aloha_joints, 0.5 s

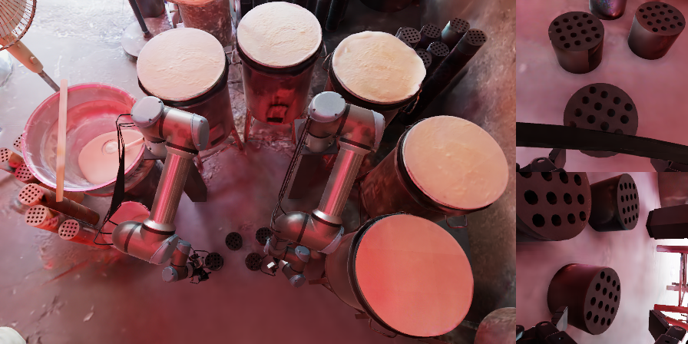R joints -113 30 51 -131 -131 -128, -324 -122 111, 71 41 -57, 49 29 82, 88. L joints -111 23 69 -163 -71 38, -441 234 102, 18 -41 -89, -88 -47 4, 87. Camera -571 -51 1834, 37 -1 -93, -3 -100 0
[-1.932, 0.401, 1.203, -2.841, -1.247, 0.664, 1.00, -1.969, 0.528, 0.896, -2.292, -2.281, -2.229, 1.00]

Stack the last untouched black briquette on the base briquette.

[-1.949, 0.400, 1.209, -2.849, -1.279, 0.707, 1.00, -1.969, 0.528, 0.896, -2.292, -2.281, -2.229, 1.00]
